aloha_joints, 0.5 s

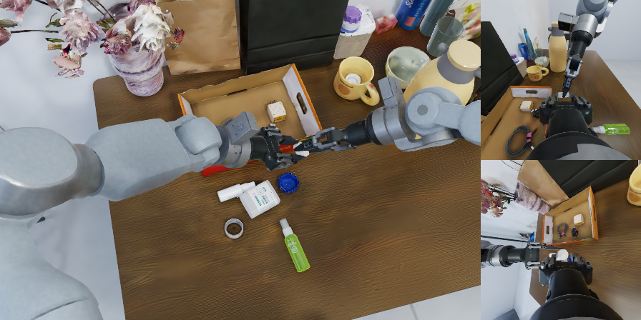R joints 15 32 -86 93 131 -28 -3, 490 -149 134, 25 66 -71, 6 -74 -67, 45. L joints 157 72 -73 -79 -86 -9 20, 490 -138 135, 7 -78 -62, -100 -8 0, 37. Camera 103 96 1047, 40 -10 -91, -24 -97 0
[2.735, 1.255, -1.278, -1.380, -1.498, -0.150, 0.341, 0.36, 0.254, 0.554, -1.503, 1.615, 2.285, -0.492, -0.049, 0.44]

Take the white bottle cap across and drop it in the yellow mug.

[2.735, 1.256, -1.277, -1.380, -1.498, -0.151, 0.341, 0.29, 0.267, 0.557, -1.522, 1.619, 2.293, -0.483, -0.058, 0.25]
